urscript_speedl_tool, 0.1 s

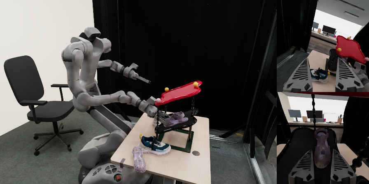R 219 619 1094, 84 38 -39, -41 -4 -91, 83. L 90 440 1465, 89 35 -30, -19 -31 -93, 119. Camera 786, 0 34 94, 100 0 0

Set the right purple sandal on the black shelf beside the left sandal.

speedl(in_tool([-0.013, -0.001, -0.015, 0.00, -0.03, -0.01]), a=5) # right
rq_move(76) # right
speedl(in_tool([0.000, 0.000, 0.000, 0.00, 0.00, 0.00]), a=5) # left
rq_move(3) # left
